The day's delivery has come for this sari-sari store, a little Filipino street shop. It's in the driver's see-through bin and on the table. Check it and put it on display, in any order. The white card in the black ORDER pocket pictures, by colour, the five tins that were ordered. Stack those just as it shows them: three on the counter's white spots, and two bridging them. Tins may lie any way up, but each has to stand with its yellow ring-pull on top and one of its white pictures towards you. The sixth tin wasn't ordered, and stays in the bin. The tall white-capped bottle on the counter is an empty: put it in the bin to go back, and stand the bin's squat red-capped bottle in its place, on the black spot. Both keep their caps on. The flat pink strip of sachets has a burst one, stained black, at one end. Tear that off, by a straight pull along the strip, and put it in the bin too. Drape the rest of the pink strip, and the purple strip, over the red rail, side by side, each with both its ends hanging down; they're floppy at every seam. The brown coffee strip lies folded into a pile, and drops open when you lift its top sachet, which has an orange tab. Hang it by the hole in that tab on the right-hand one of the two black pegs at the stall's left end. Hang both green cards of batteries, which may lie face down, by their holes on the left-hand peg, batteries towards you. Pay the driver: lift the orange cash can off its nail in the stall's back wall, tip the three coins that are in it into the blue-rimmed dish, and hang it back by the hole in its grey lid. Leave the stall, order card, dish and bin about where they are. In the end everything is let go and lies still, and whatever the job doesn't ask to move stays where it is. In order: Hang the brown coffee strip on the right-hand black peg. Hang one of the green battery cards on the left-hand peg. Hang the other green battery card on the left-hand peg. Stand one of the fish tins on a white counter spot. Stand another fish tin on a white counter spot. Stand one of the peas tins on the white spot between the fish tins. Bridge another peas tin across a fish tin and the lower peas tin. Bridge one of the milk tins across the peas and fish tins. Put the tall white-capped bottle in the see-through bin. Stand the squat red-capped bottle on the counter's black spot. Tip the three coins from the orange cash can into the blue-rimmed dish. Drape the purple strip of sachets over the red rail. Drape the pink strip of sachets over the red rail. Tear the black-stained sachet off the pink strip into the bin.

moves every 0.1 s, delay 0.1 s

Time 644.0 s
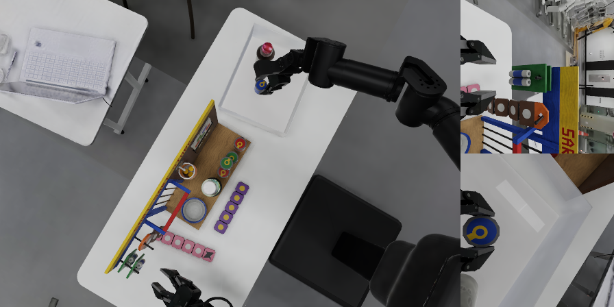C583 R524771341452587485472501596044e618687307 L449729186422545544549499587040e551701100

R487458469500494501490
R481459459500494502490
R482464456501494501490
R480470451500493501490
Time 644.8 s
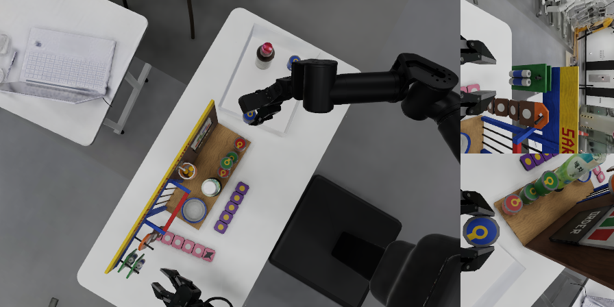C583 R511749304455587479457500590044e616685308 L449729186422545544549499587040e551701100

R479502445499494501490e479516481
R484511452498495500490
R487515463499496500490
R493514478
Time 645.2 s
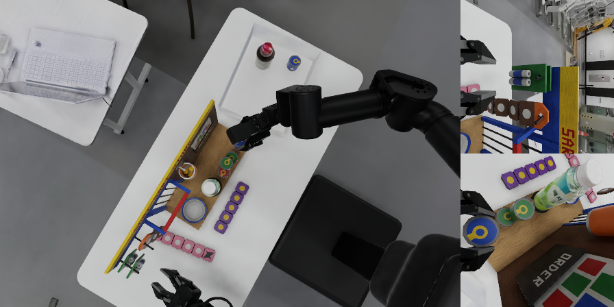C583 R504752285456586475451501587044e609689302 L449729186422545544549499587040e551701100

R496510486500498500490
R498505495
R500502497
hold
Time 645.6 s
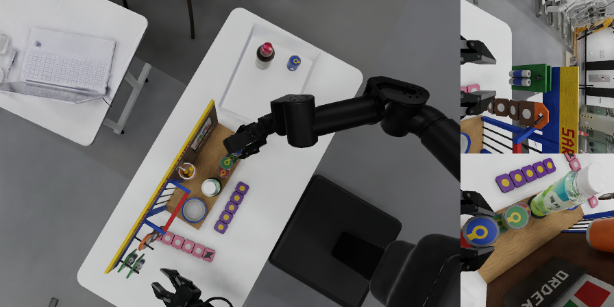C583 R503755282457586474450500586044e607690300 L449729186422545544549499587040e551701100

hold
R500504499
R500507499
R500509499
R501509499
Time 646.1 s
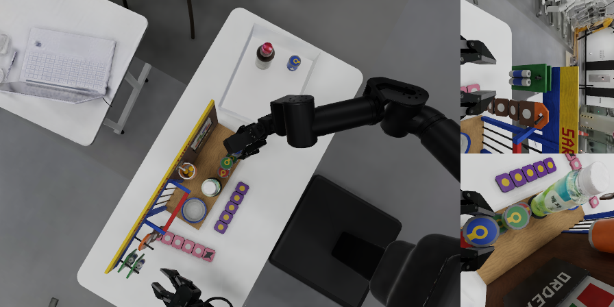C583 R503756282457586474449500586044e607691300 L449729186422545544549499587040e551701100

R501509499
R500508500
R500506500
R500505499
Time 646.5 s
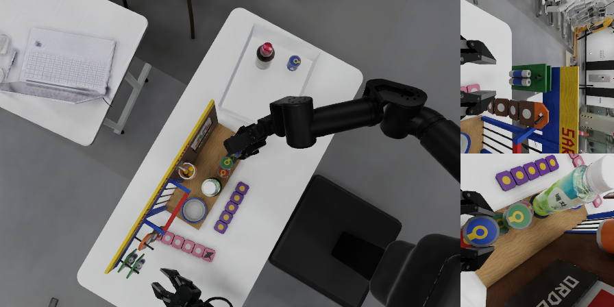C583 R503759282457586474450500586044e608692299 L449729186422545544549499587040e551701100

R500503499
hold
hold
hold
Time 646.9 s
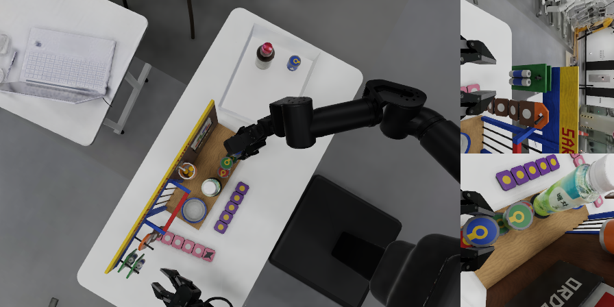C583 R503760281457586474450501586044e608692299 L449729186422545544549499587040e551701100

R500501500500500500514
R500501500500500500508
R500500500500500500505
hold
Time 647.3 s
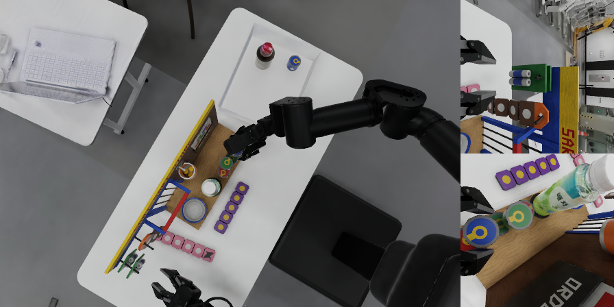C583 R503760281457586474449500586051e608692299 L449729186422545544549499587040e551701100

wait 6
R501497500
R502494501
R505485504
R506477506
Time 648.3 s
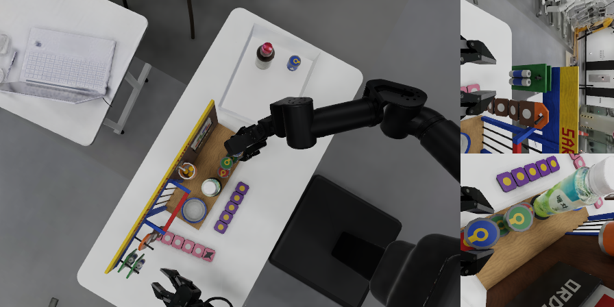C583 R505758281457587474449501586051e609692300 L449729186422545544549499587040e551701100

R504468504500501502510
R503463501499501503510
R487468480496504510522
R473474461493507517517
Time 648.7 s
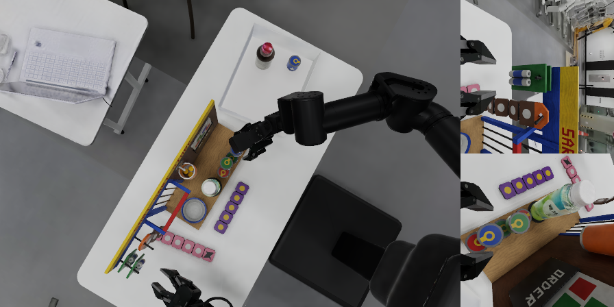C583 R504745280450583475453498588065e611692300 L449729186422545544549499587040e551701100

R473481444490506517511
R474482447490506517500
R477484455491505515500
R482488462492505512500
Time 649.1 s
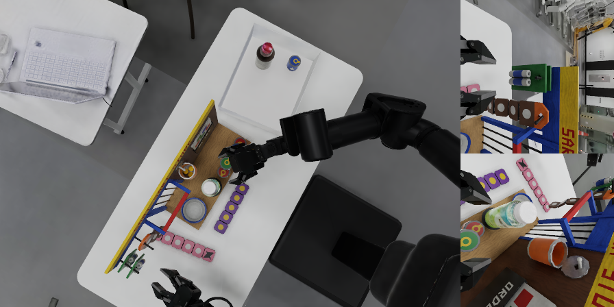C583 R493737260430565471461499592076e612703292 L449729186422545544549499587040e551701100

R487491475495504508500
R493495483497501505500
R496496495
R499498498
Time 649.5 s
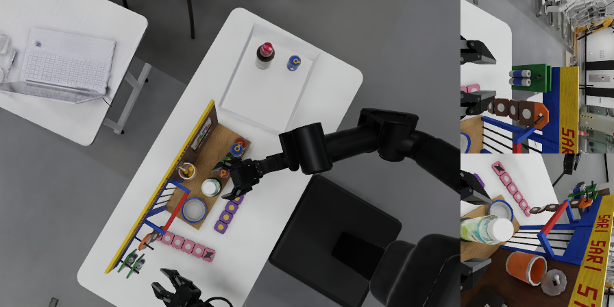C583 R489735252424557470464500593076e612708286 L449729186422545544549499587040e551701100

hold
hold
R497502499
R495505498
R491514496
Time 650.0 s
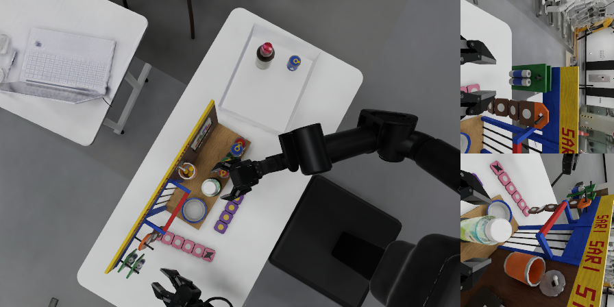C583 R488736252423557470464500593076e612708285 L449729186422545544549499587040e551701100

R487519494
R485523492
R483524492
R487518494
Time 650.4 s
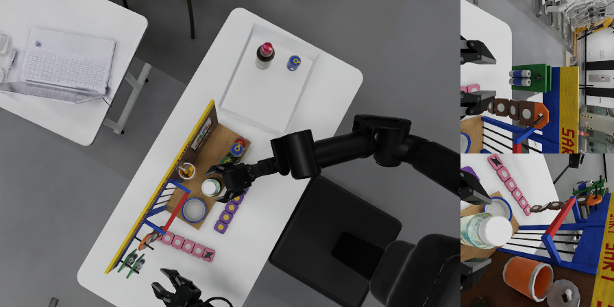C583 R482745249423557470464500593076e609709282 L449729186422545544549499587040e551701100

R492511497
R495504499
R498502499e497494506
R499500500500500500460e498494507
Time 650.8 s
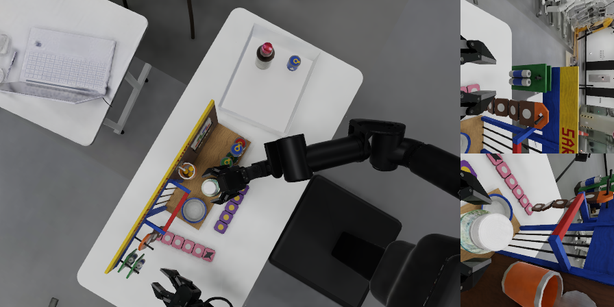C583 R480748247423557470464501593076e606708280 L449729186422545544549499587040e551701100

R499500504501500500460
R499499502500500500468
R500500501500500500479
R500500501500500500480
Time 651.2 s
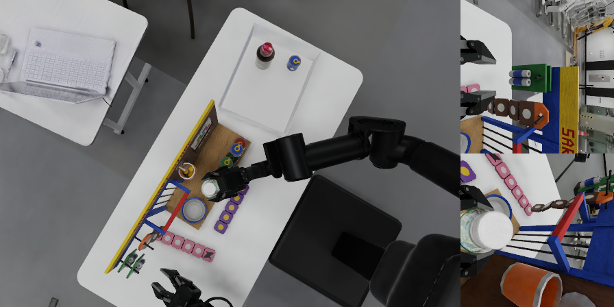C583 R480748248423557470464501593054e606707281 L449729186422545544549499587040e551701100

R500500501500500500480
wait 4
R500496501
R500493501
R499480501
R499469501
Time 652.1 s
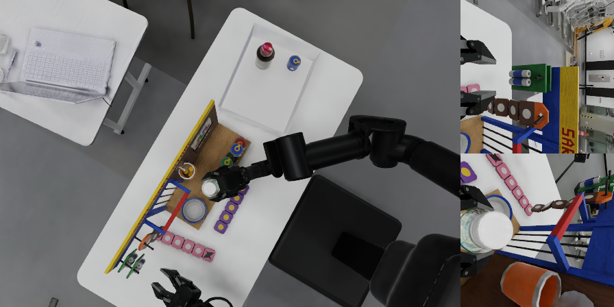C583 R481746248424558470464501593054e606706282 L449729186422545544549499587040e551701100

R499455507
R502449513
R504447523
R506449528
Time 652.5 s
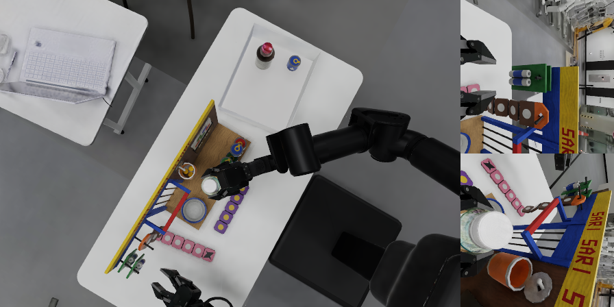C583 R482728253424558469464502593054e605702287 L449729186422545544549499587040e551701100

R508456536
R510461540
R513470546
R514475548
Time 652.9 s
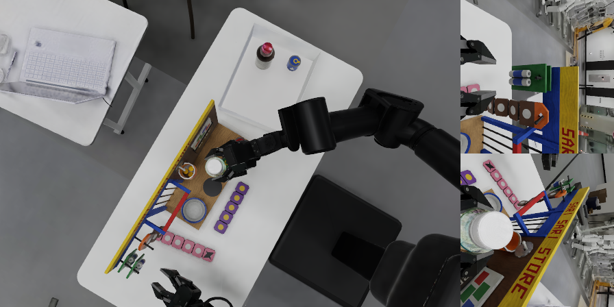C583 R487713268424557469463502593054e608695297 L449729186422545544549499587040e551701100

R515483552
R515487552
R516496553
R516501554
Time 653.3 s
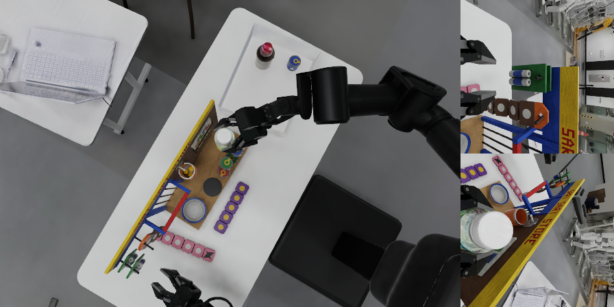C583 R493708288424557469463501593054e616689305 L449729186422545544549499587040e551701100

R516510553
R516516551
R516525547
R516530544
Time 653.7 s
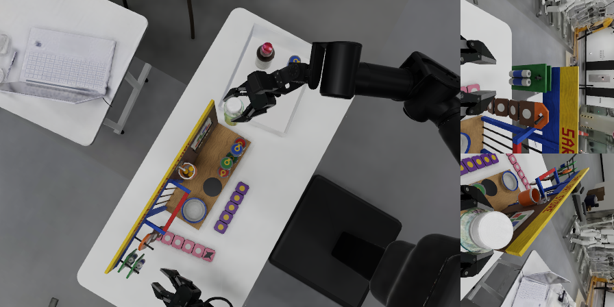C583 R499713309423556470463500593054e624686310 L449729186422545544549499587040e551701100

R515538539
R513543535
R511549527
R508552520
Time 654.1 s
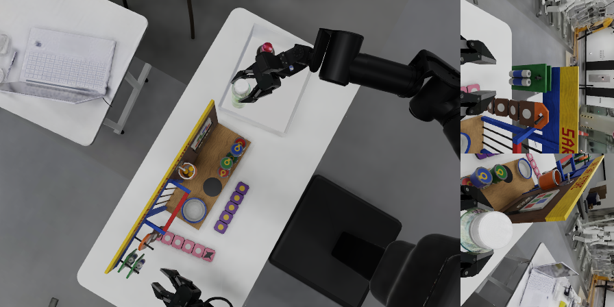C583 R503728325423556470464500593054e626688309 L449729186422545544549499587040e551701100

R505548510
R503541504
R501528500
R501519498
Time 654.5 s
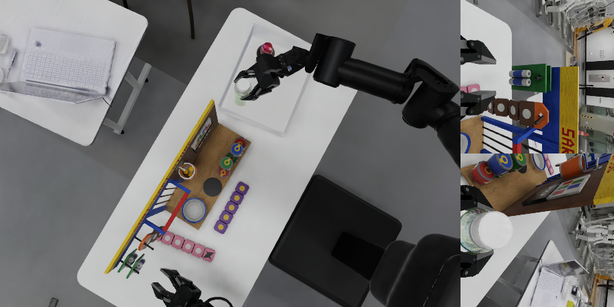C583 R505744328423557470464500593054e624692306 L449729186422545544549499587040e551701100

R500508498
R500504497
R499502498
R499501498
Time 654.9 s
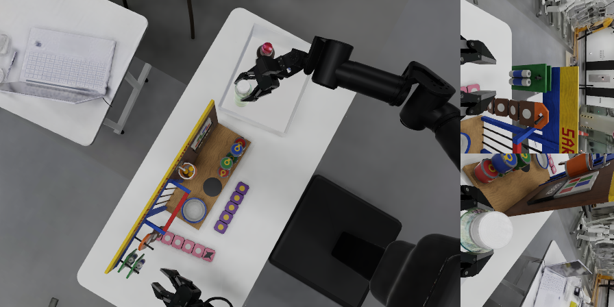C583 R505746328423557470464501593054e623693306 L449729186422545544549499587040e551701100

R499501497
R499500497
R499500498
hold
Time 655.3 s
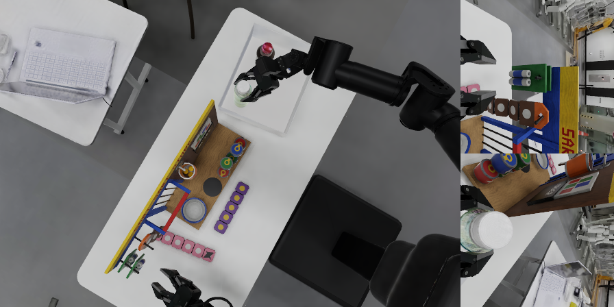C583 R505746328423557470464501593054e622693305 L449729186422545544549499587040e551701100

R500504500
R500508500
R500509499
R500509499
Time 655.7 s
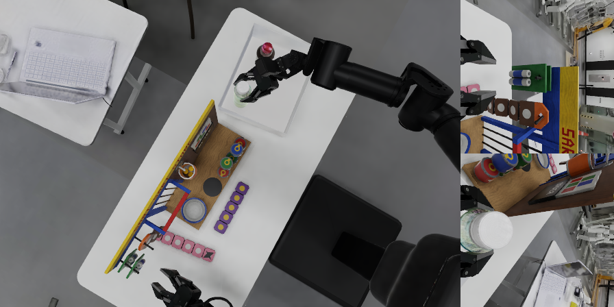C583 R505748328423557470464501593054e622694305 L449729186422545544549499587040e551701100

R501508500
R500507500
R500505499
R500503499
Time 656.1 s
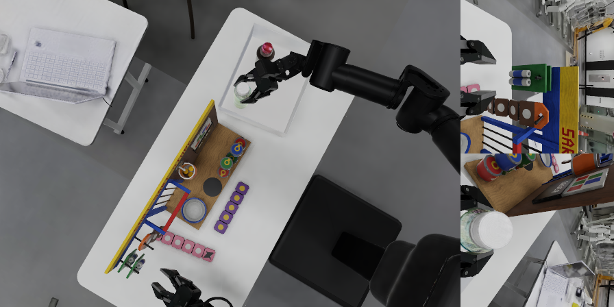C583 R505751328423557470464501593054e621694304 L449729186422545544549499587040e551701100

R500503500
R500503500
hold
hold
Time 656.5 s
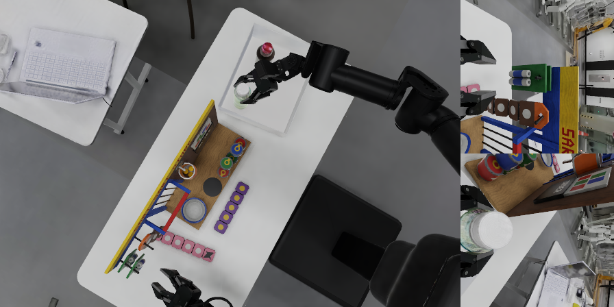C583 R505752328423557470464501593053e620695303 L449729186422545544549499587040e551701100

hold
R500499500500500500514
R500499500500500500514
R500499500500500500511
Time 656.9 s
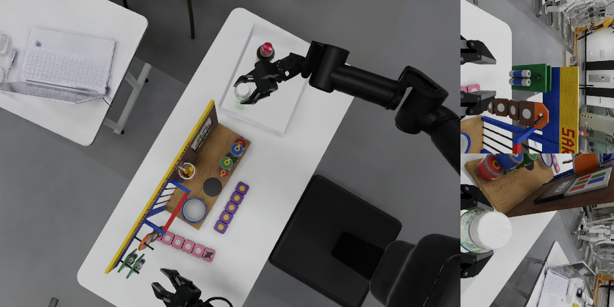C583 R505752328423557470464501593063e620695303 L449729186422545544549499587040e551701100

hold
hold
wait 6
R502498500
R504495501
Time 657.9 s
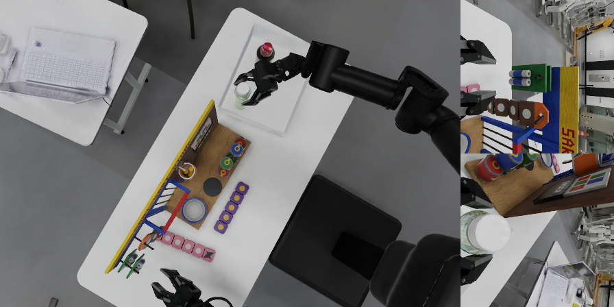C583 R505751328423557470464501593066e621694304 L449729186422545544549499587040e551701100

R508489503
R512483505
R517477508501501500500
R520475510
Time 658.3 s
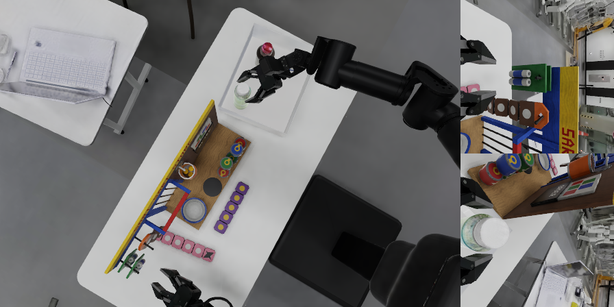C583 R509744329423557471465501594066e628693307 L449729186422545544549499587040e551701100

R526487528500511501518
R531499544500521502518
R537507549500524501512
R536504548500524501500
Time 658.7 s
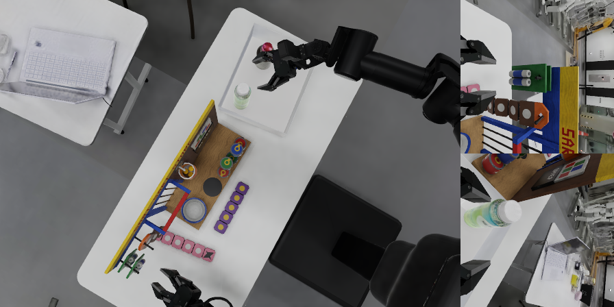C583 R520741346417555491489500599083e640691309 L449729186422545544549499587040e551701100

R535508547499523501500
R534512546499522501500
R525522534500519501500
R517528522500517501500e502520486
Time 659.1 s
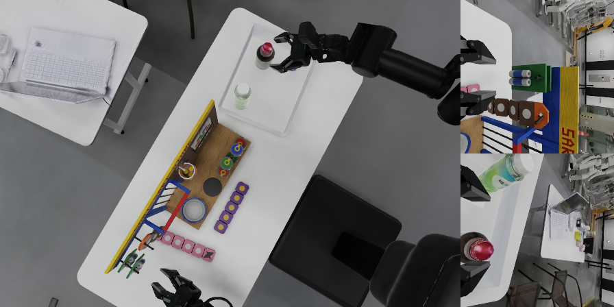C583 R532744365417553519522499598083e648693308 L449729186422545544549499587040e551701100

R508526507499511501500e498519487
R504519501498506501500
R501508501
R500503500
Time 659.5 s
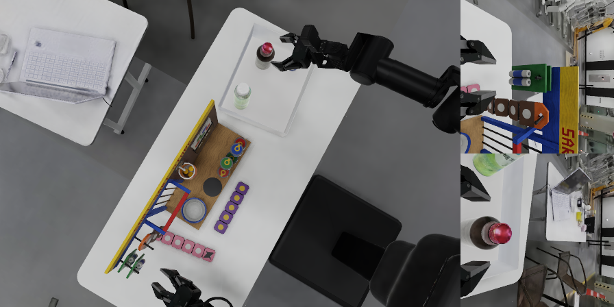C583 R534752367419553527532501595083e648697305 L449729186422545544549499587040e551701100

hold
hold
R498503502
R496506503
R490513504
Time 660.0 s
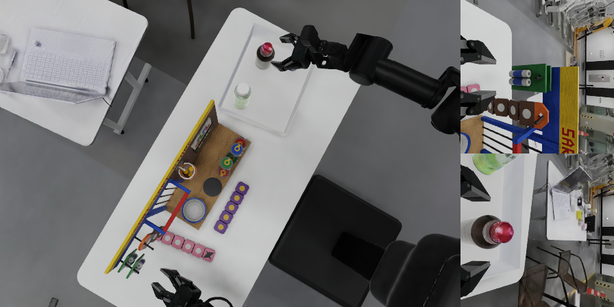C583 R534753368419553527533501594083e645698304 L449729186422545544549499587040e551701100

R485518505
R481522505
R479523506
R484517504
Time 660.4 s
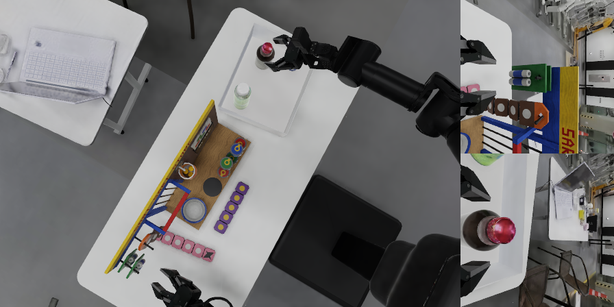C583 R528763370419553527533501595083e636700302 L449729186422545544549499587040e551701100

R489509502
R495503502
R497501500
R498500500501500500462
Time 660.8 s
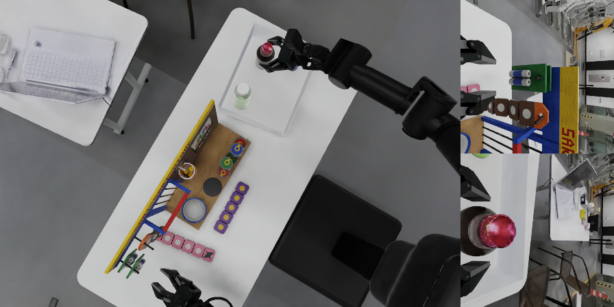C583 R525765371419552527533501594083e629701301 L449729186422545544549499587040e551701100

R498500499501500500462
R499500499500500499473
R499501499500499499481
R499501499500499500481
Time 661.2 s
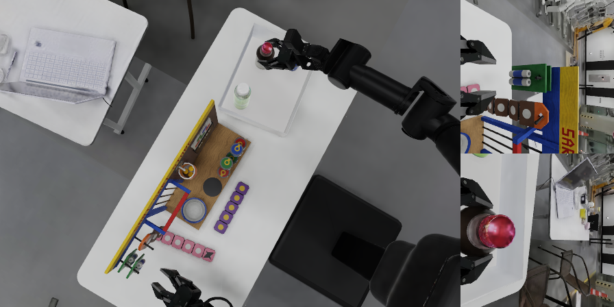C583 R525765371420553527533501595065e629701301 L449729186422545544549499587040e551701100

R500501500500500500481
hold
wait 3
R500497500
R500494500
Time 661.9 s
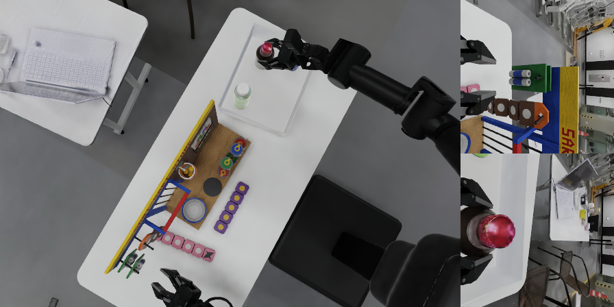C583 R525765371420553527533501595065e630701301 L449729186422545544549499587040e551701100

R506487496
R513479494
R518473483
R521471471
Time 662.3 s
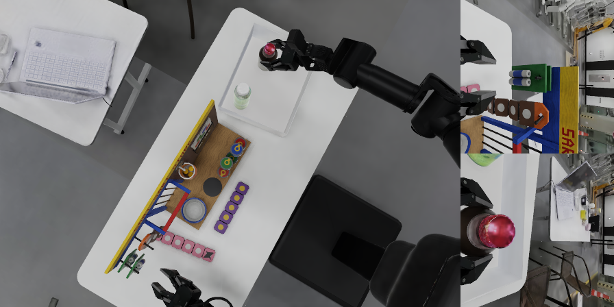C583 R529759366420553528534501594065e640700302 L449729186422545544549499587040e551701100

R516472460
R511474457
R504475454
R500476453
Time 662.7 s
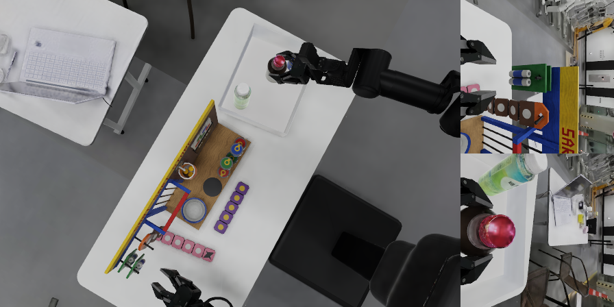C583 R534749349420554528533501594065e656699302 L449729186422545544549499587040e551701100

R496478452
R494478452
R491479452
R488480452e498513488
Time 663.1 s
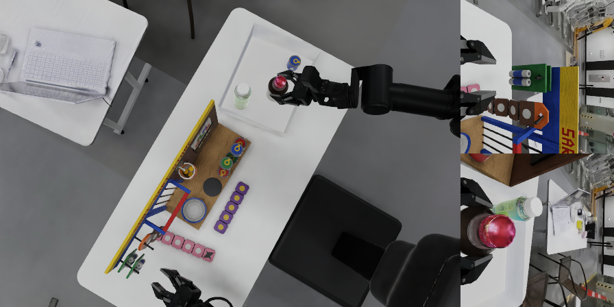C583 R533742329421554528533500594065e660700300 L449729186422545544549499587040e551701100

R486482451e493517487
R485481451
R483482450
R480483451
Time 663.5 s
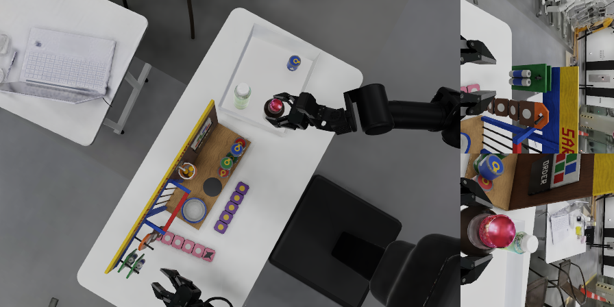C583 R528738309421554528533500594065e657706294 L449729186422545544549499587040e551701100

R479485451
R478485451
R477487451
R475488451
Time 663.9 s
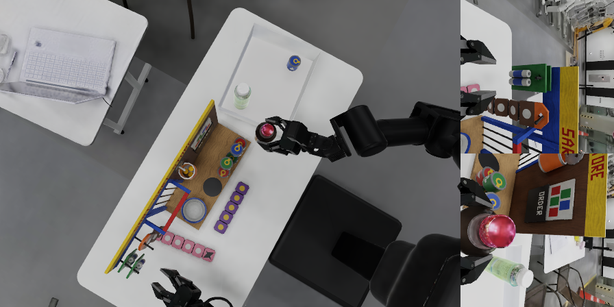C583 R521735290421554528533500594065e647713287 L449729186422545544549499587040e551701100

R474491452
R472493453
R471497455
R470499455
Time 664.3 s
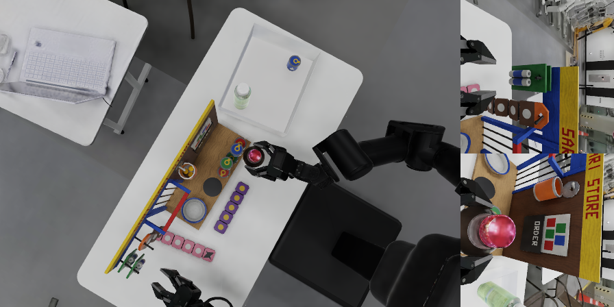C583 R511734271420554528533500594065e634718278 L449729186422545544549499587040e551701100

R468504458
R466508461
R464514467
R462518471
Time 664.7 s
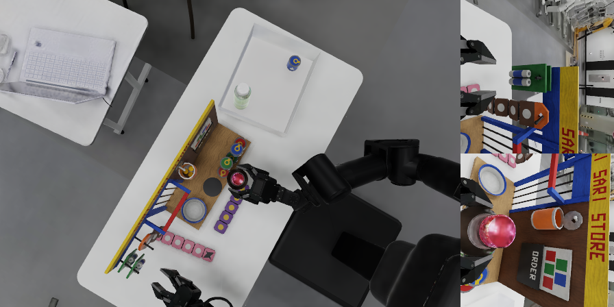C583 R498739255420553528533500595065e621720268 L449729186422545544549499587040e551701100

R463525481e469491493
R464529489e470489498
R471527501
R476521503
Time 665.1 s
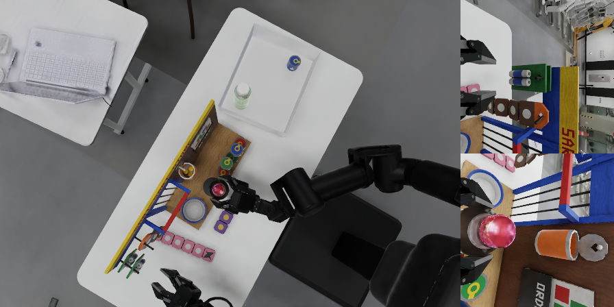C583 R485752249420554527532500595065e611717264 L449729186422545544549499587040e551701100

R484513505
R490507504e488492508
R494500503e492493510
R496496505
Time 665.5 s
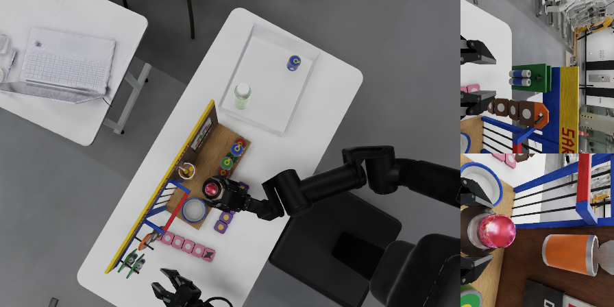C583 R481757250420554527532500595065e607715264 L449729186422545544549499587040e551701100

R497495503
R498496502
R498496502
R498496502
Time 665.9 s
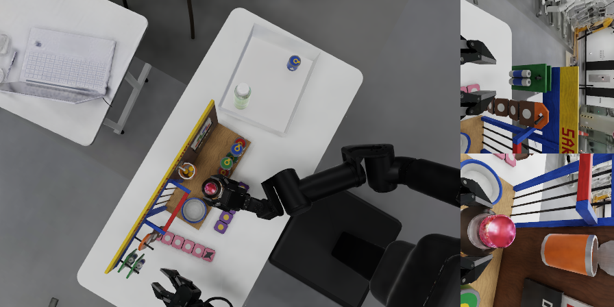C583 R481757250420553527532500595065e606715265 L449729186422545544549499587040e551701100

R498497502
R499498501
hold
hold
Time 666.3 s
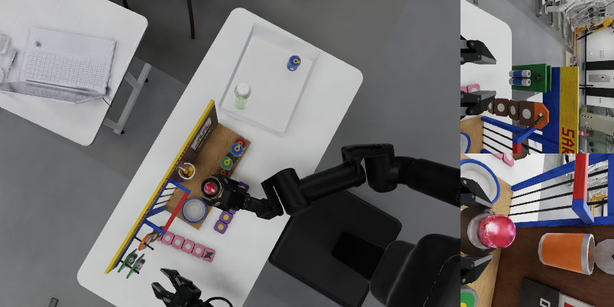C583 R480756251420553527533500595065e606715265 L449729186422545544549499587040e551701100

R500502500
R500506500
R500509500
R501510498e496496505
R501509497e496495507
